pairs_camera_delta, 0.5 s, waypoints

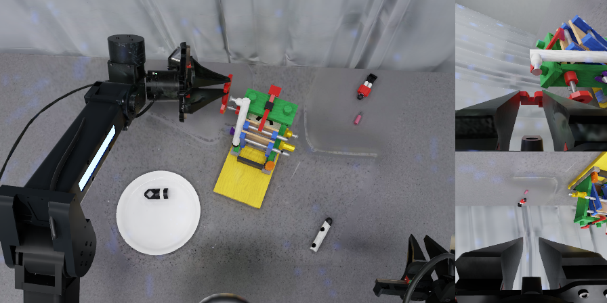R 279 134 477, 6 -57 82, -100 -7 3, 20. L -8 -127 643, 98 -4 20, -13 64 76, 27. Camera 768, 0 -31 -95

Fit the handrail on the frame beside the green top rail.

R: position x=+1 y=-2 z=-3 rotation rx=+0.8 ry=+0.3 rz=+0.5 grip=+1 | L: position x=+2 y=-3 z=+0 rotation rx=+0.7 ry=-0.8 rz=-0.8 grip=-27
